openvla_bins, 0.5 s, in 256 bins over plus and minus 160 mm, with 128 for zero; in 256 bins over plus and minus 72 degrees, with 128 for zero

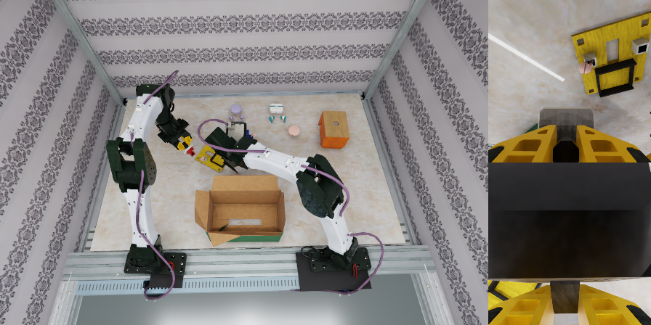R -29 -58 985, 3 -25 97, 100 1 -3, 15. L -218 -65 979, 32 58 75, 71 -67 22, 13. Camera 956, -1 -49 -87

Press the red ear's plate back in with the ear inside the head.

128 128 128 128 128 128 0 170 101 130 100 126 65 0
